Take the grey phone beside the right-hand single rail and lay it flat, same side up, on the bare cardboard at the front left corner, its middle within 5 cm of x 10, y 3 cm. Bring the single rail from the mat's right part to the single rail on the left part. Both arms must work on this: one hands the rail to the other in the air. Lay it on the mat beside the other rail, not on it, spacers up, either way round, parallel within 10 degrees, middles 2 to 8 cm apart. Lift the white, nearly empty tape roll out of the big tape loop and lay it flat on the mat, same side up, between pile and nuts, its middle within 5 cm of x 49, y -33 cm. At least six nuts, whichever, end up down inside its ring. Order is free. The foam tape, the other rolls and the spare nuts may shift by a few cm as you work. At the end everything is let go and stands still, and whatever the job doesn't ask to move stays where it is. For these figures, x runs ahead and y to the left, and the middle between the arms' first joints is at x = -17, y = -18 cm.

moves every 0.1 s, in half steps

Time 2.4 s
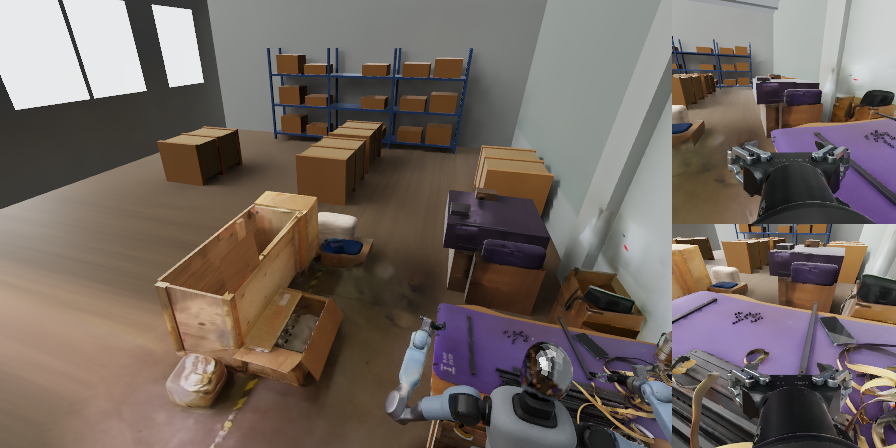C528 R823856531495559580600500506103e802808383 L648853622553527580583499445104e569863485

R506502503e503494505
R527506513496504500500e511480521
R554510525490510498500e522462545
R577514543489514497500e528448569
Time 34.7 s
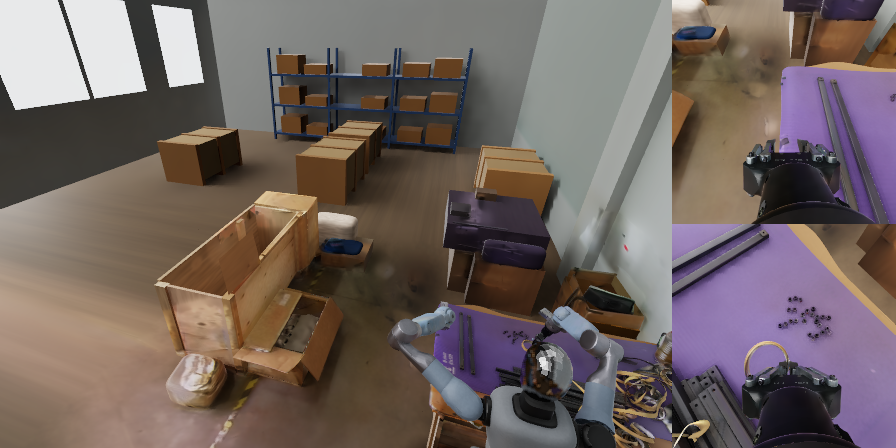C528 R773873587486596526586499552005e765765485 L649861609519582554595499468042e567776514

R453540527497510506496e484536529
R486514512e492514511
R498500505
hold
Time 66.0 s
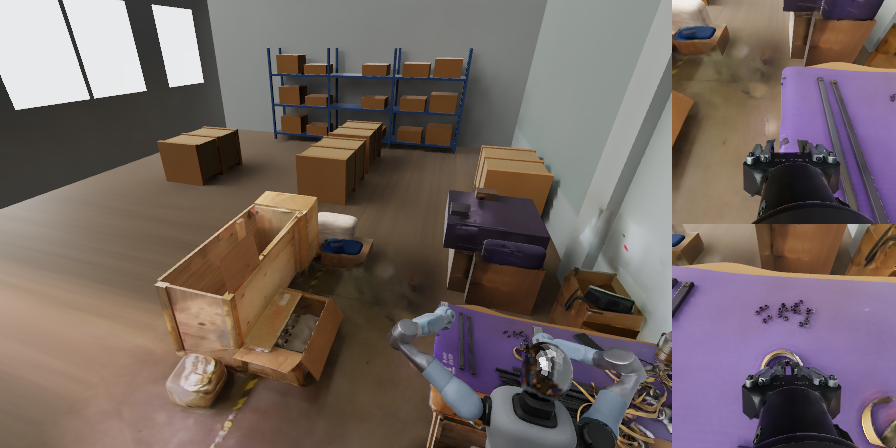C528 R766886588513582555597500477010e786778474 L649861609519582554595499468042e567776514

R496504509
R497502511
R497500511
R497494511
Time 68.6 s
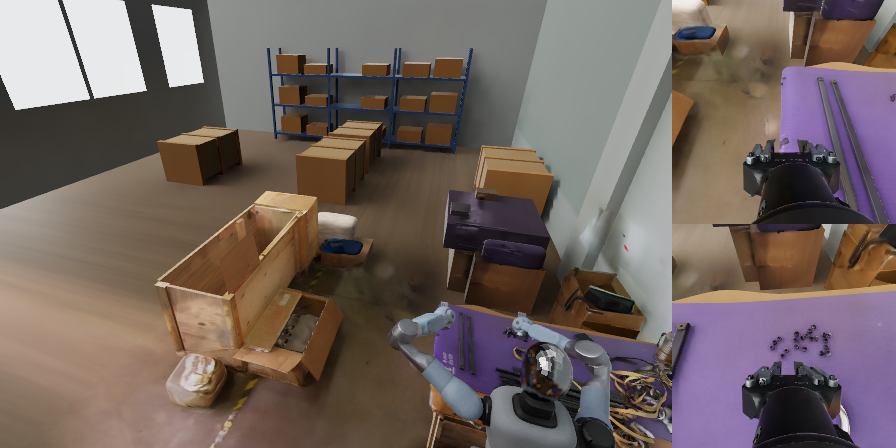C528 R760881612524582552590500457022e769789491 L649861609519582554595499468042e567776514

R503510530500510500500e481550519
R492512532498510501500e476558522
R497512515499506503500
R504514507
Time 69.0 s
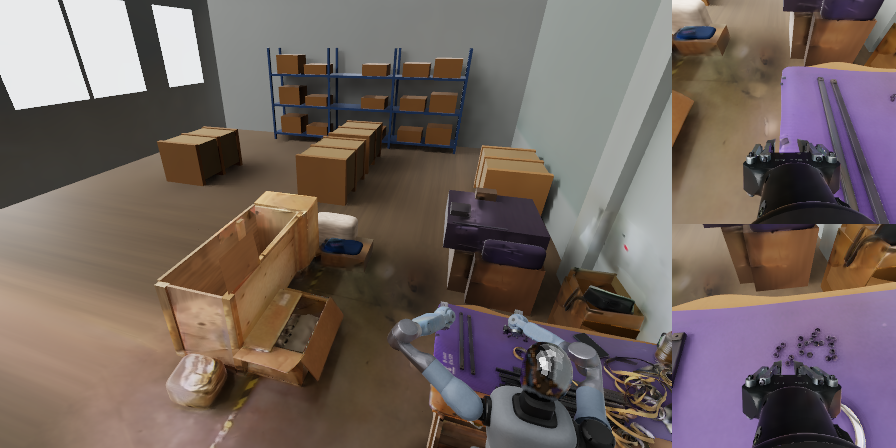C528 R759883616527582551589500453022e766795495 L649861609519582554595499468042e567776514

R505518502
R504522500
R502520499e503528501
R502518499500502500500e503530501
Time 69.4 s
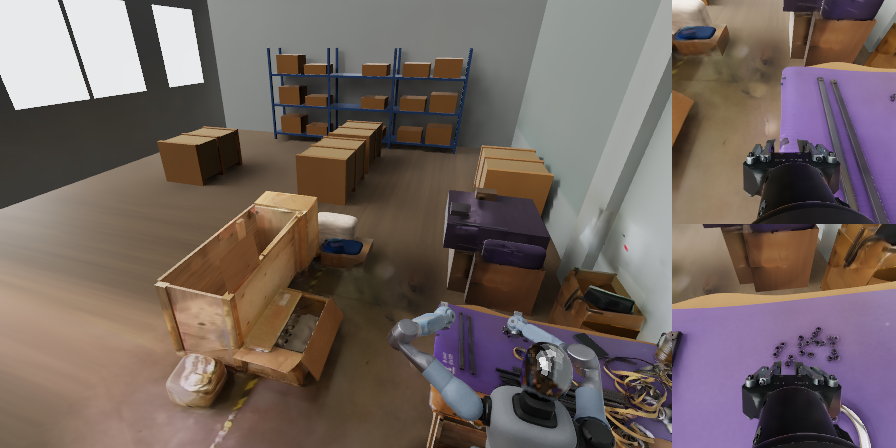C528 R759886617527581552588500453022e765799495 L649861609519582554595499468042e567776514

R499522498
R504518500
R502512499
R502506499
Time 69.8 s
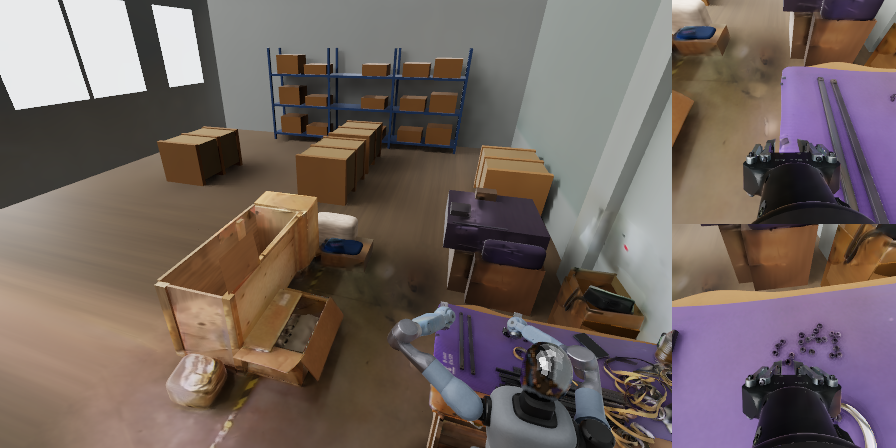C528 R759888617527581551588501453022e765801495 L649861609519582554595499468042e567776514

R502504499
R501504497
R501504497
R501504497
R501504497
R501504497
R501504497
R501504497
R501504497
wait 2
R499504498498500501478
R499502498498500501478
R502502499500502500487
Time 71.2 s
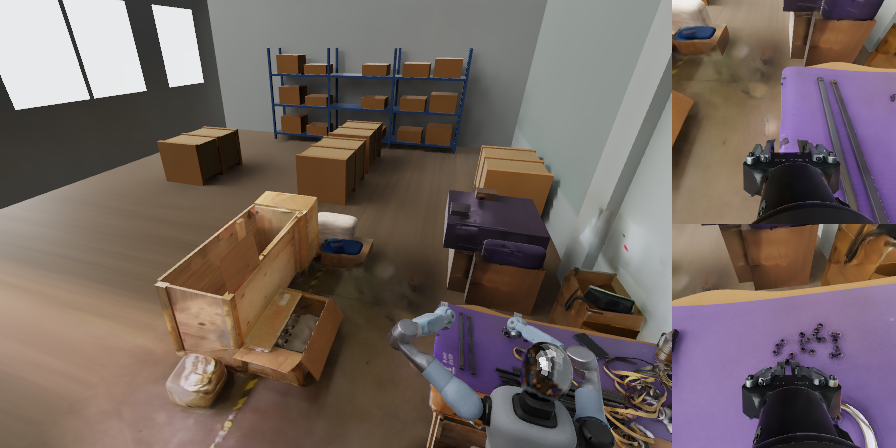C528 R759888617527582551588501453011e765801495 L649861609519582554595499468042e567776514

R502500499500502500490
R500500500500500500490
R500500500498500501490
R500476500
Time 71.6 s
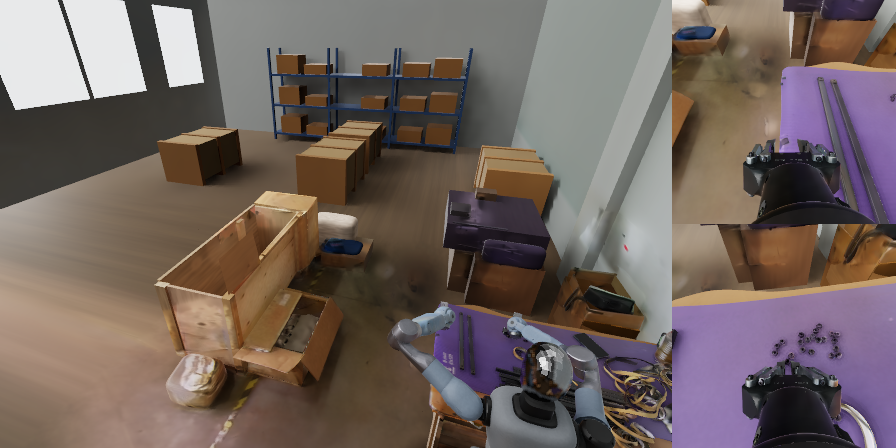C528 R759888617527582551588500452011e766801495 L649861609519582554595499468042e567776514

R500452500
R502444490503496501490
R501450477504492500490
R503472460502488499490
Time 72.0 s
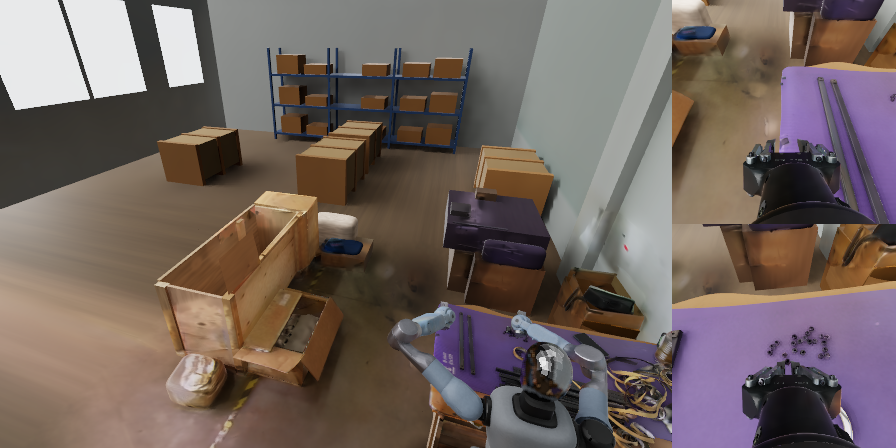C528 R761882612526582551589500455011e772796491 L649861609519582554595499468042e567776514

R498482454502486499490
R500486448501486502490
R500486448501484502490
R500484450503484501490
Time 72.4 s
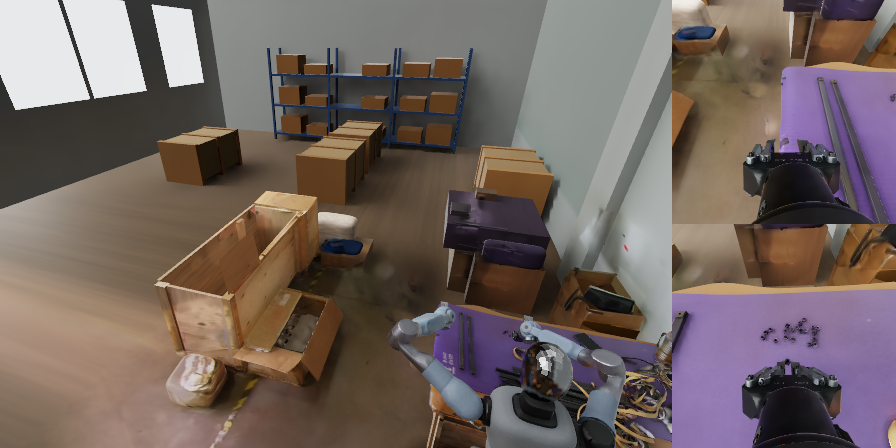C528 R763881601521582553593500464011e783792481 L649861609519582554595499468042e567776514

R500486448503486501490
R500486448503486501490
R501486452502486499490
R498488471500490500490e517476473
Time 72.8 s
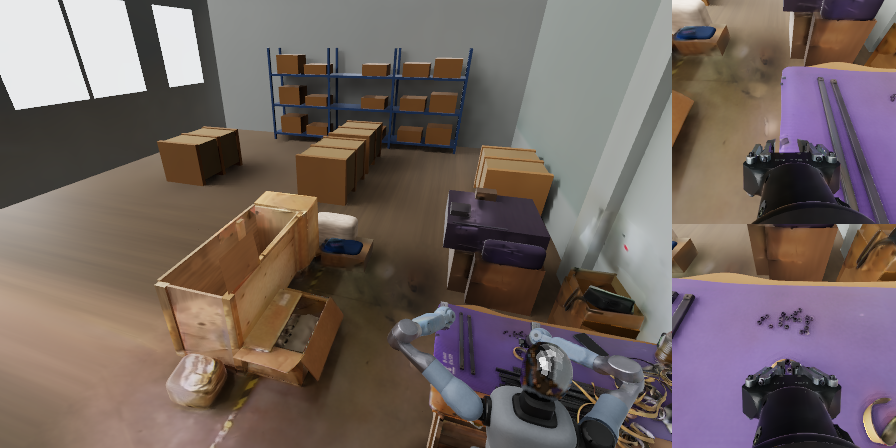C528 R764880590516582555596500472011e791790472 L649861609519582554595499468042e567776514

R496498480501492502490e510480481
R500502479503492501490
R505506479502494499490
R499506494
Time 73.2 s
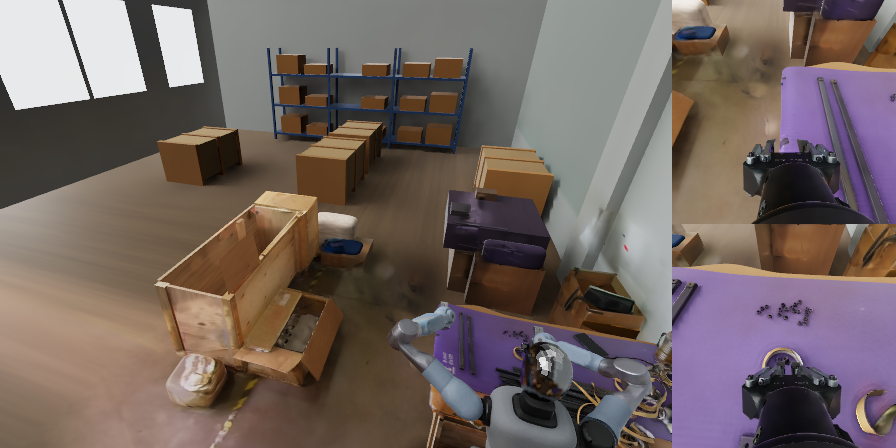C528 R765883586513583555597500476011e793789468 L649861609519582554595499468042e567776514

R496506505
R498508505
R497506506
R498504508e494492506
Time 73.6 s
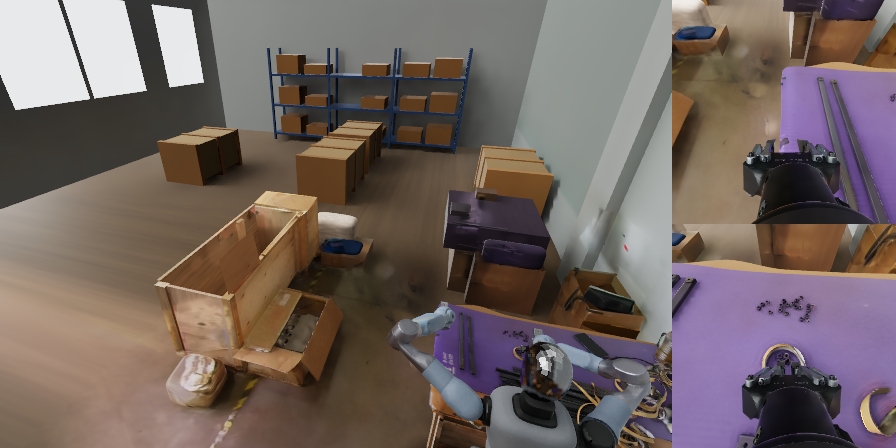C528 R764886585513583555597500477011e793790468 L649861609519582554595499468042e567776514

R498504510e495492507
R503502510
R501496511
R500492509
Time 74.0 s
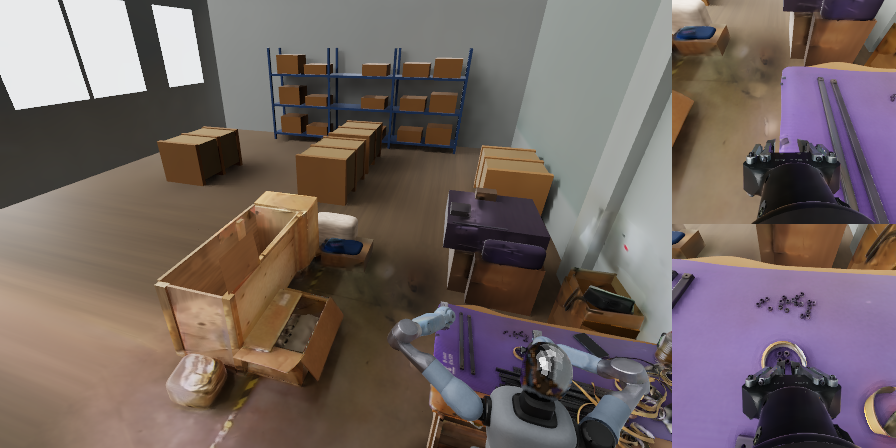C528 R764888585513583555597500477011e793789469 L649861609519582554595499468042e567776514

R498488510
R501488511
R501488511
R500488509
R498490508
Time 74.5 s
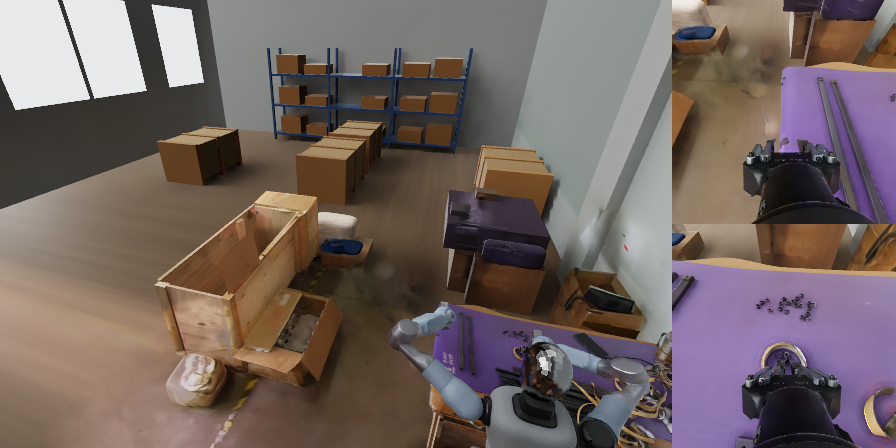C528 R764888586513582555597500477011e793789469 L649861609519582554595499468042e567776514

R498492505
R499496503
hold
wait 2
R501474502500500500514
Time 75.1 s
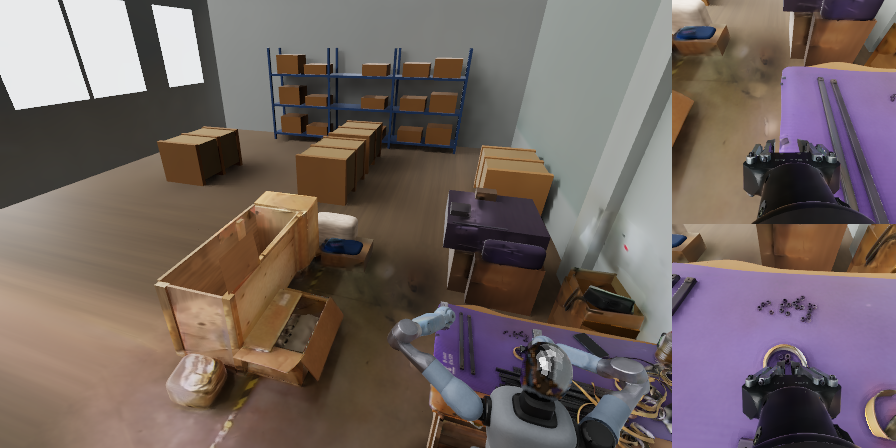C528 R764887586513582556597500477011e792789470 L649861609519582554595499468042e567776514

R501450502500500500512
R504452516501494502509
R503472528501490502500
R515492542500488500500
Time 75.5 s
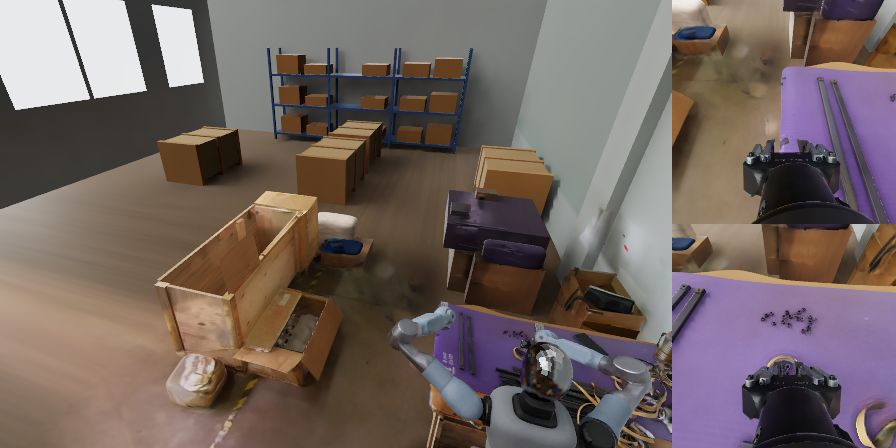C528 R765879590510582557598501482021e792786469 L649861609519582554595499468042e567776514

R515500549499484498500e475484529
R520510550499484498500e470484534
R525508550501486497500
R525508552500486500500
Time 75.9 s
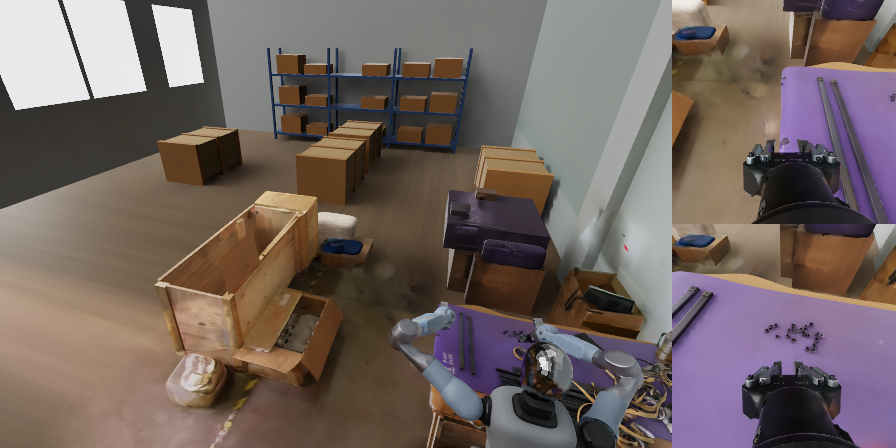C528 R767879601502581558600501495021e787784475 L649861609519582554595499468042e567776514

R522512550498486501500
R525512550499486498500e457496543
R523510551499486498500e452494546
R521502532500492496500
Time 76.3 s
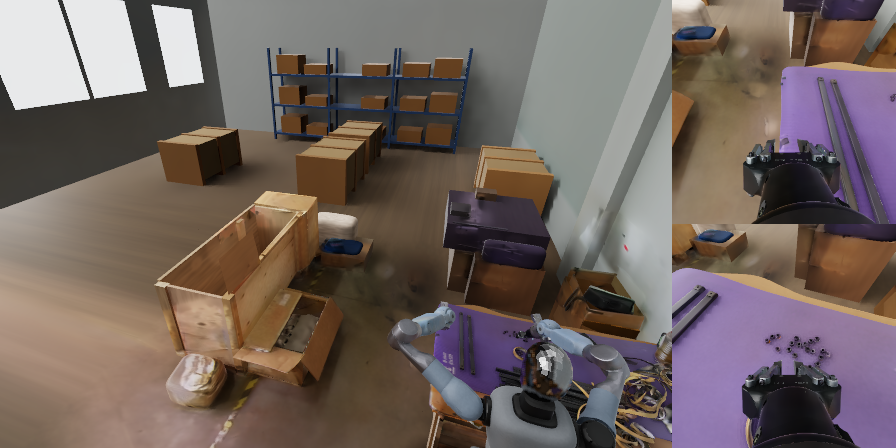C528 R769881610496582557600501506021e779785483 L649861609519582554595499468042e567776514

R523506526501494497500
R513516525500492500500
R514516526500492500500e463512533
R513508516e471498522
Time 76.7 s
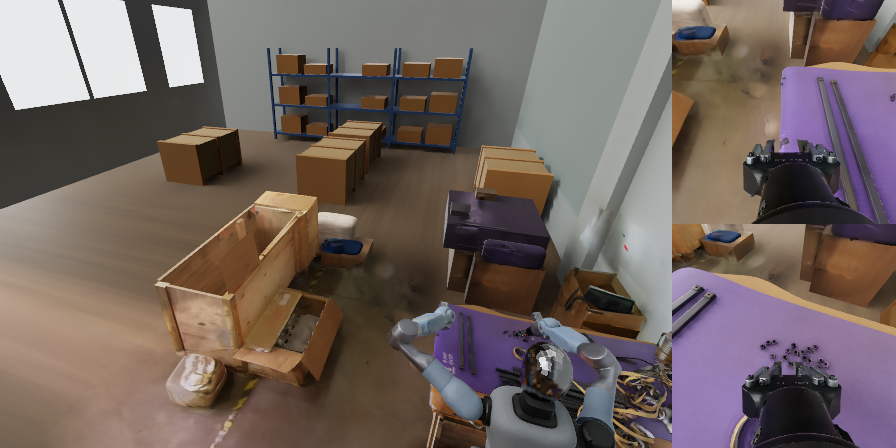C528 R771883615492581557599501511021e775787487 L649861609519582554595499468042e567776514

R513510507
R505514502
R499522498
R496522497
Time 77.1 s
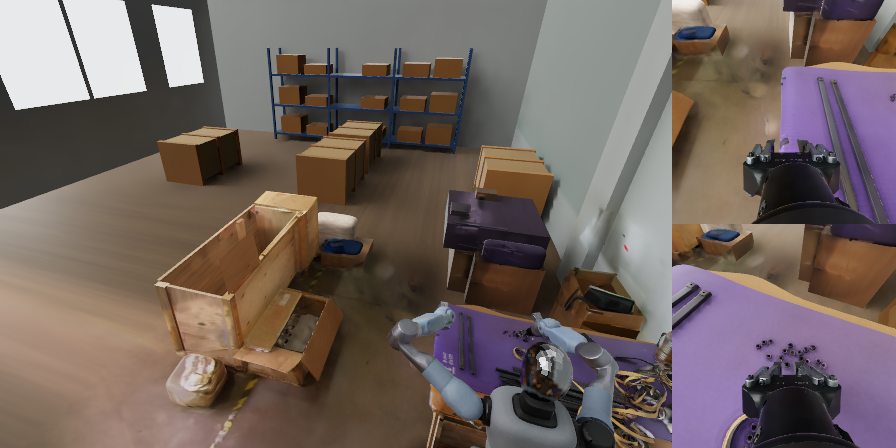C528 R772885616493581558599500511021e773788489 L649861609519582554595499468042e567776514

R497520499
R500520500e485502510
R500518500e485500510
R504510498
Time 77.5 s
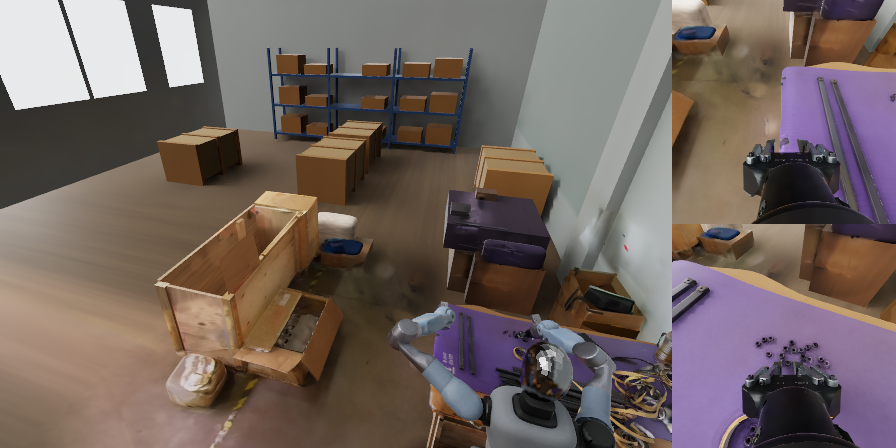C528 R772888616493581558599500511021e772789490 L649861609519582554595499468042e567776514

hold
hold
hold
R499502498498500501479
R499502498498500501479
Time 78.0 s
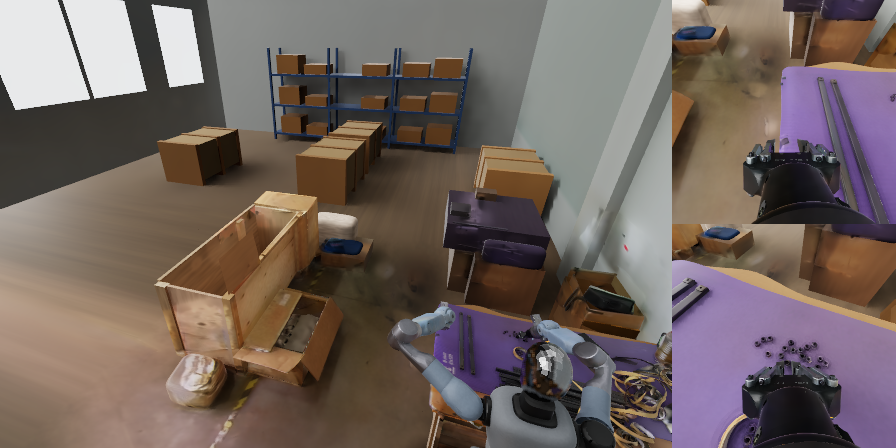C528 R772888616493582557599501511012e772789490 L649861609519582554595499468042e567776514

R499502498500500500487
R499502498500500500491
R499502498498500501491
R499500498498500501491
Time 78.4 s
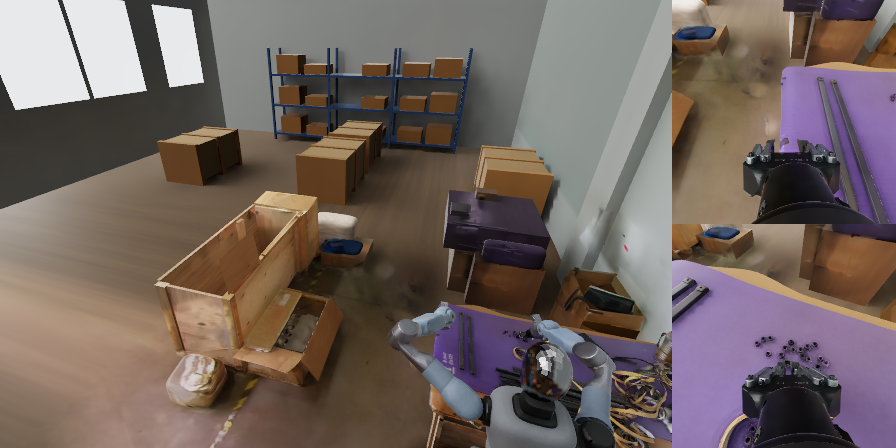C528 R772889616493582557599501511010e771789490 L649861609519582554595499468042e567776514

R500476500
R500452500
R497448486502506499491
R491462466502510499491
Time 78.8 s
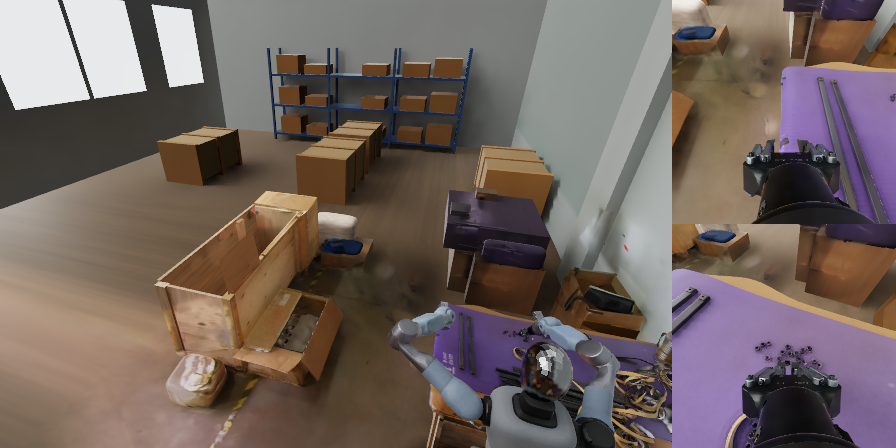C528 R773881614496581558600500508010e773783487 L649861609519582554595499468042e567776514

R476484447498512501491
R471492441498514501491e514446467
R472498438499514503491e511448469
R476500434498514501491
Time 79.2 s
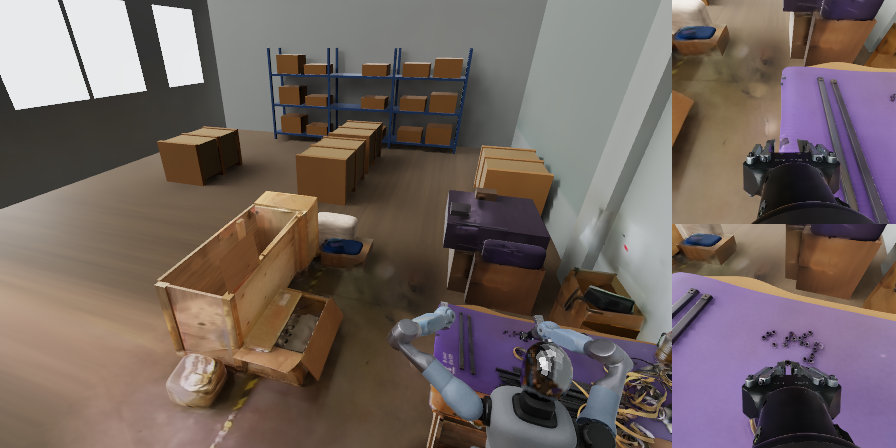C528 R769879603502581558600501496010e777773481 L649861609519582554595499468042e567776514

R481500435497514499491
R473498437498514501491
R474498439500514500491
R476498438500514500491
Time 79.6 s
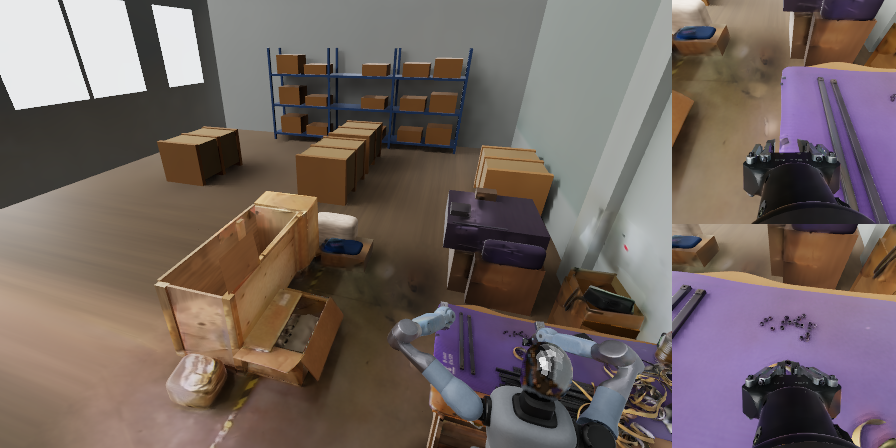C528 R767879591510582557599500484010e780768475 L649861609519582554595499468042e567776514

R479498461499508503491
R484506470499506503491
R491510471500508500491
R486512469500508500491
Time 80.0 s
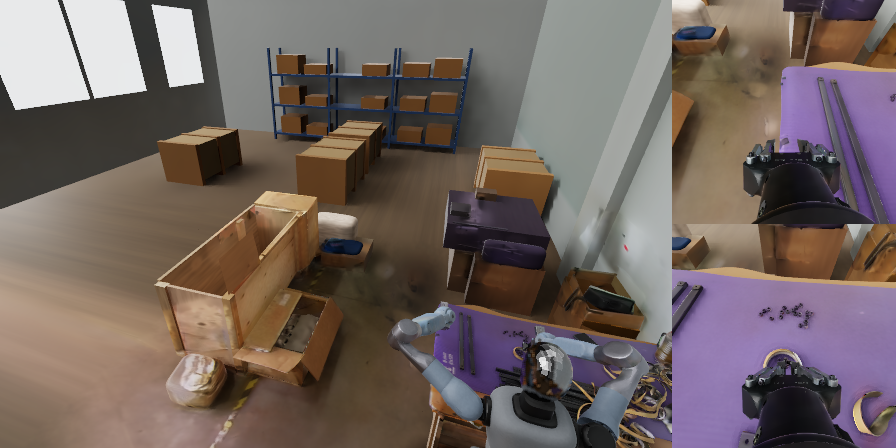C528 R765880584513582556597500478010e782767472 L649861609519582554595499468042e567776514

R491516482e517518493
R494518494e517526498
R497520499
R496514502
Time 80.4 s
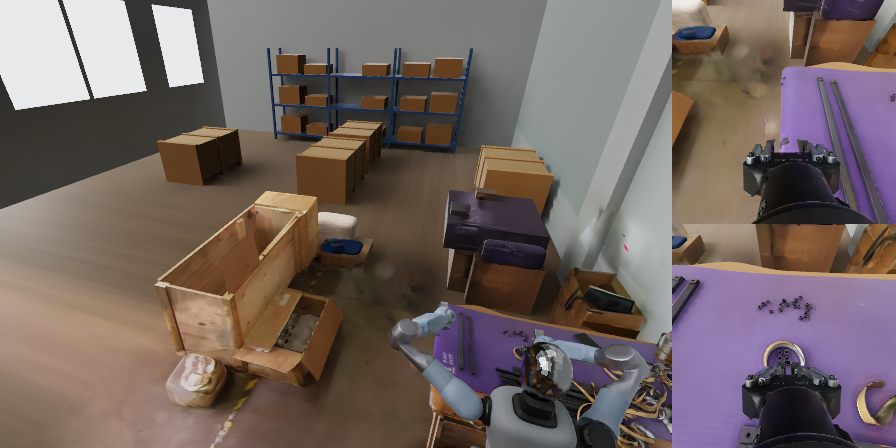C528 R764884582513582556597500476010e784770472 L649861609519582554595499468042e567776514

R499512503
R500512504
R500514504e508520502
R502508504e509518500
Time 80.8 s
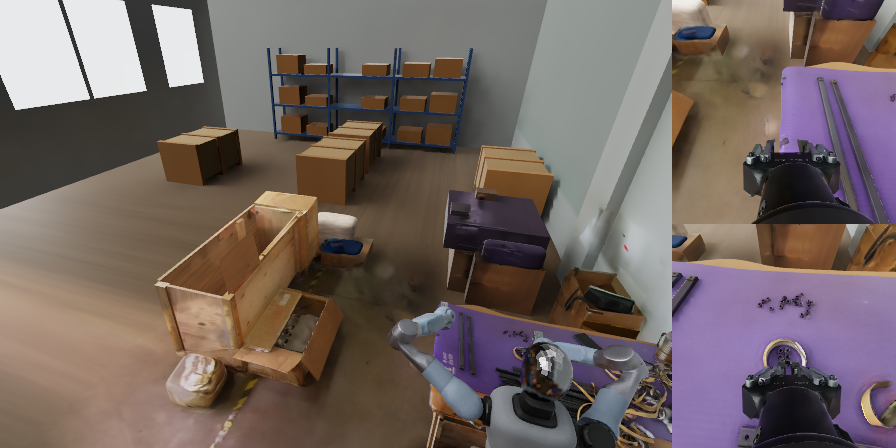C528 R764887583513582556597500477010e784772473 L649861609519582554595499468042e567776514

hold
R502496504
R502498504
R502498504
hold
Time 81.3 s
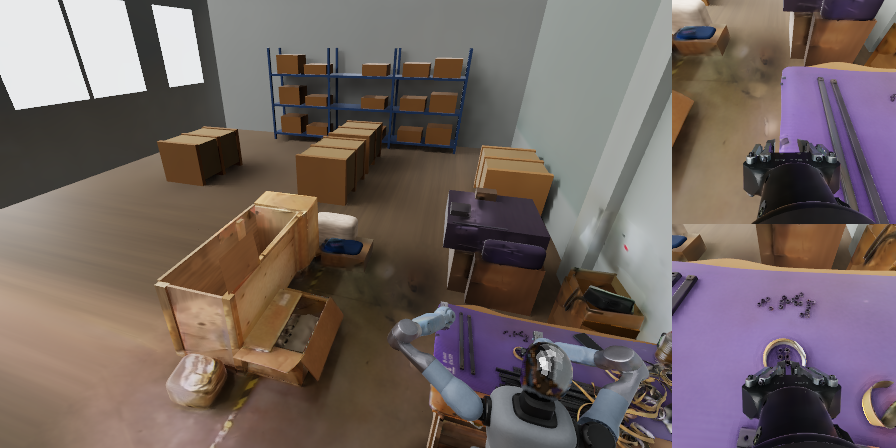C528 R764887583513582556597501476010e785773473 L649861609519582554595499468042e567776514

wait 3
R500500500500500500514
R500500500500500500513
R500500500500500500511
hold
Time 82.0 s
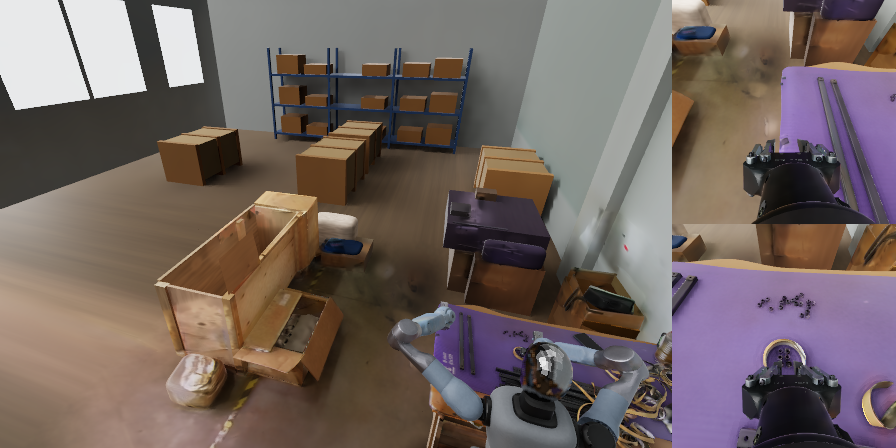C528 R764887583513582556597501476021e785773472 L649861609519582554595499468042e567776514

hold
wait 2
R500470500
R500440500
R496418502
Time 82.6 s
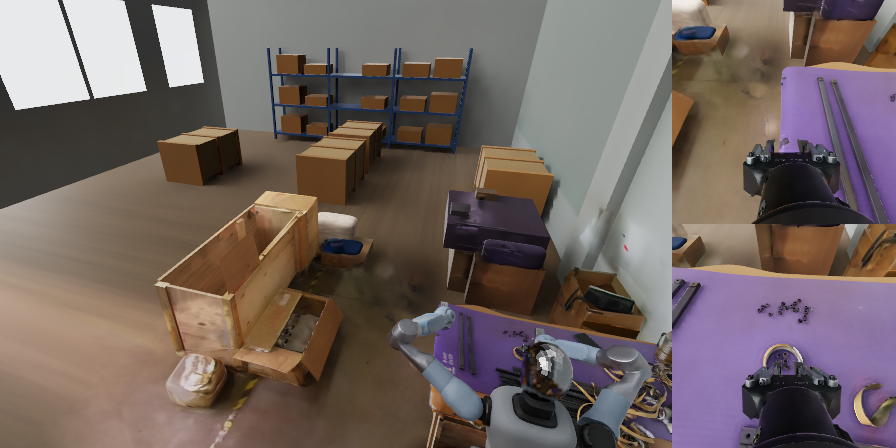C528 R764880583513582556597500476022e785770470 L649861609519582554595499468042e567776514

R496422500
R496454500
R496484500e505500493
R497504495e505508497
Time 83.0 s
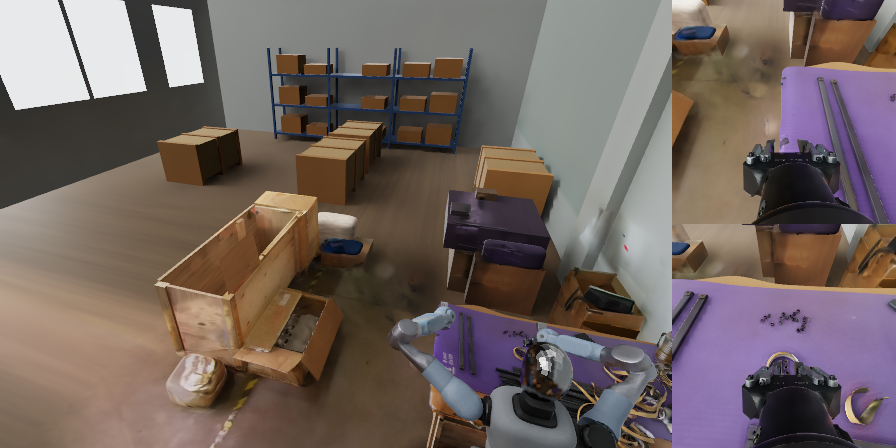C528 R764871583513582556597500476022e786766467 L649861609519582554595499468042e567776514

R496504497
R496502497
R496500497
R496500497
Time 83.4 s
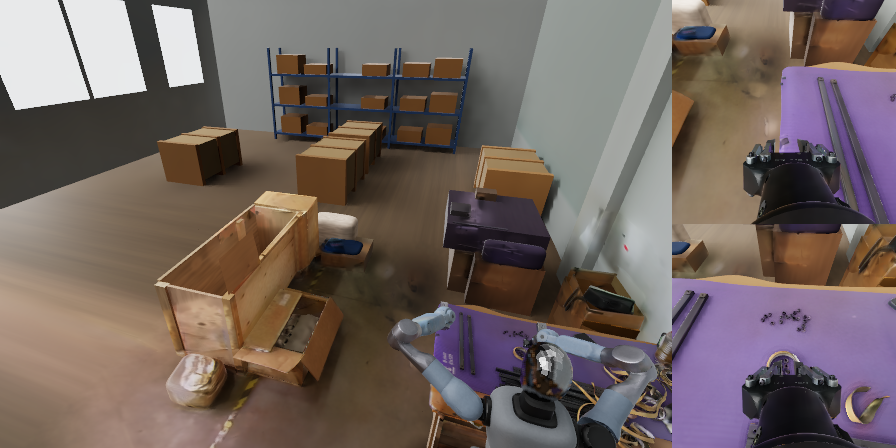C528 R764872583513582556597501476022e786767467 L649861609519582554595499468042e567776514

hold
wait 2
R505500504e500500500
R522502516503496496500e499504503
R548502531504492491500e501508506
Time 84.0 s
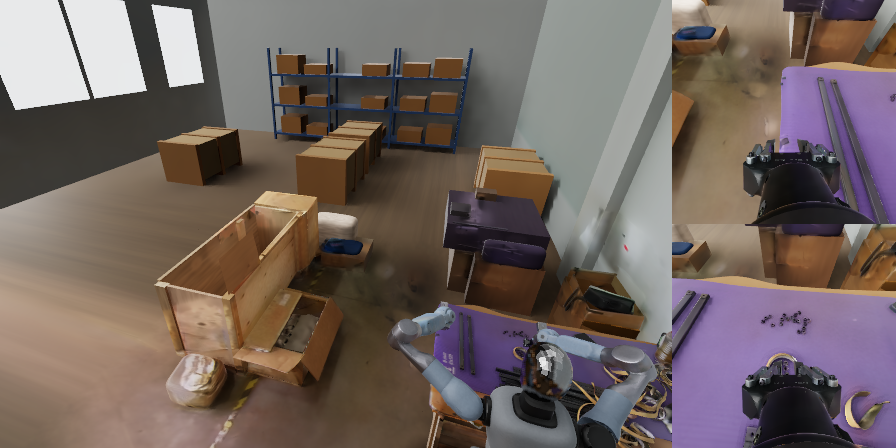C528 R766872585513581557598499479022e786767468 L649861609519582554595499468042e567776514

R575506539503492485500e500514509
R600506547503490480500e499516512
R618510546503486476500e499518514
R640514537498486471500e500522513
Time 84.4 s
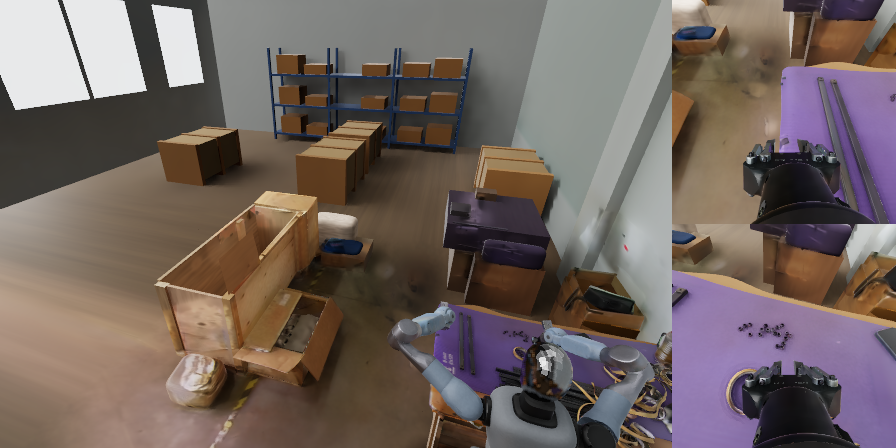C528 R785873593519578560598484490022e786770470 L649861609519582554595499468042e567776514

R653520523493486470500e500524516
R667518511488488465500e500526516
R678518494483488464500e500528516
R678516478478490464500e500528516
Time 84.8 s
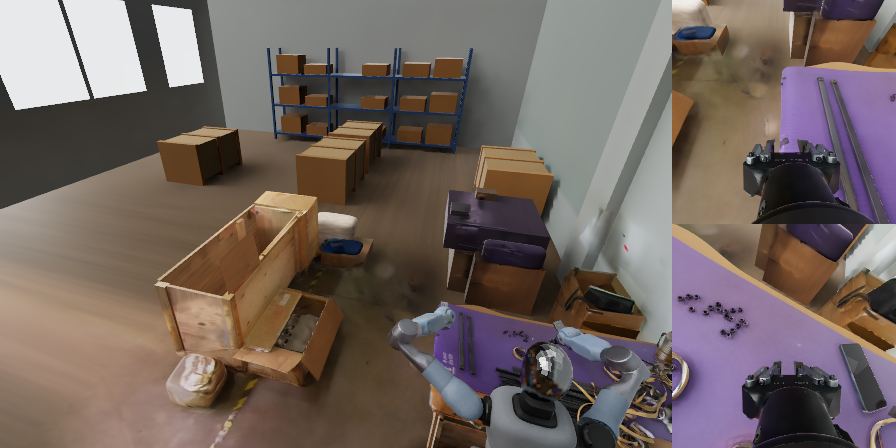C528 R816878594531578555592461504022e786775473 L649861609519582554595499468042e567776514

R683508461473494462500e499528514
R677500449471498463500e499526514
R668490440473502467500e498524513
R651484435472504469500e498522510
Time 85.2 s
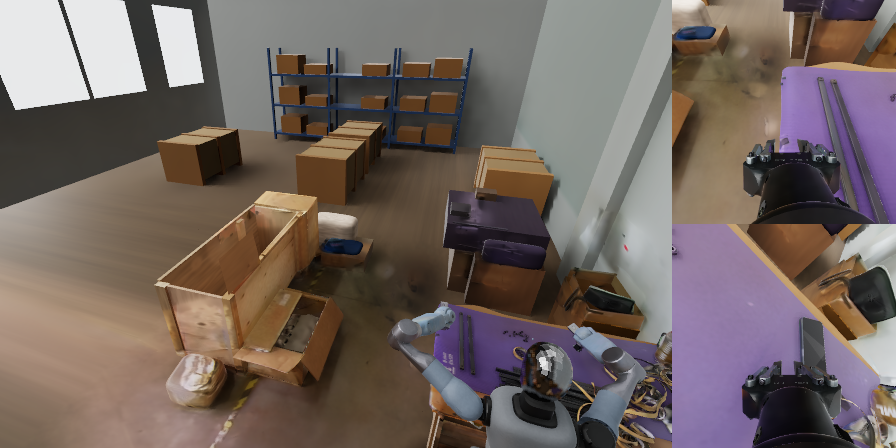C528 R850878582549578540580442517022e786780475 L649861609519582554595499468042e567776514

R631478439474504473500e498522510
R604476449480506479500e498518508
R579478458485506485500e498512505
R548484475493504490500e499506503
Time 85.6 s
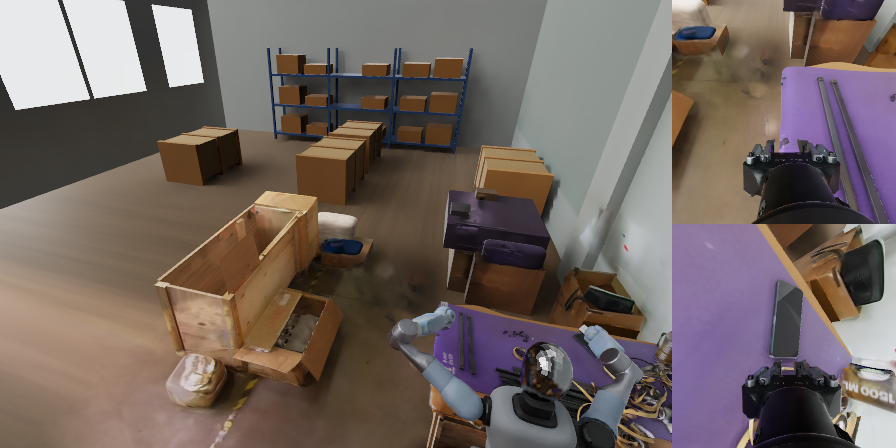C528 R868875573560575528572435523022e785783476 L649861609519582554595499468042e567776514

R522492490e499502503
R506498499
hold
hold
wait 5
